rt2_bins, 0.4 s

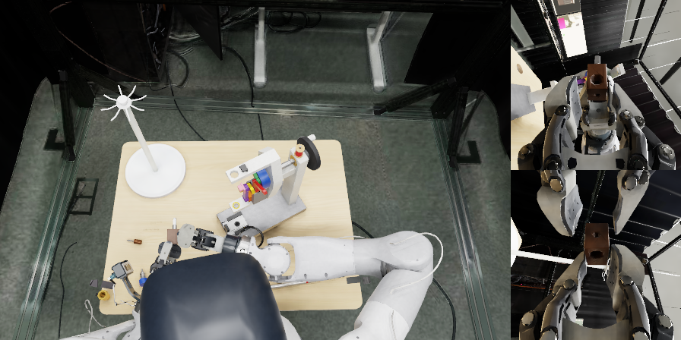R 320 117 281, 25 97 5, -30 2 95, 24. L 295 148 271, 92 -26 29, -30 1 95, 37. Camera 17 -44 1255, 44 -3 -90, -1 -100 2

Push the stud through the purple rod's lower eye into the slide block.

0 128 128 128 128 128 128 255 130 128 128 127 128 128 255
